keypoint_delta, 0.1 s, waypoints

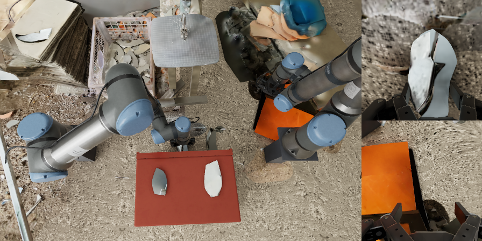R 486 1029 554, 0 100 0, -87 0 49, 87. L 26 1230 306, 0 99 -11, 100 1 10, 67. Camera 656, 1 93 36, 100 -1 0

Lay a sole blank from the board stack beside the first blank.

R500500500504500497496500502 L500500499522500504481501499
